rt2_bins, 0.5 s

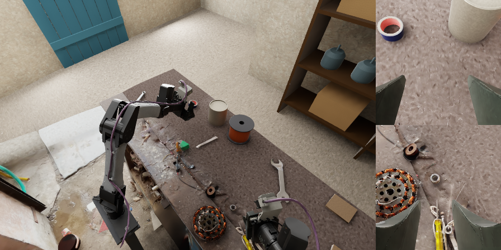R 325 -66 139, 44 80 -41, 88 -48 0, 41. L 531 492 102, 90 -1 -44, 0 -100 2, 84. Camera -4 -133 845, 45 53 -72, 76 -65 0

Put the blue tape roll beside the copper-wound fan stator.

0 128 128 128 128 128 128 132 169 165 118 127 130 149 9
